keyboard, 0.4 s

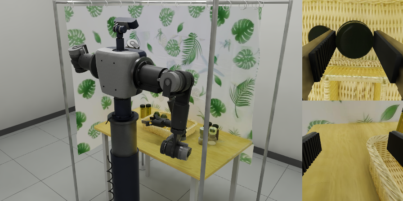R -36 808 1801, -68 19 71, 72 -2 70, 73. L 206 846 1810, 28 95 -15, -63 7 -77, 44. Camera 928, 0 34 94, 100 0 0

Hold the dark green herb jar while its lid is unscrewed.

R> a3 s1 z2 L> a2 f28 s1 i1 z11
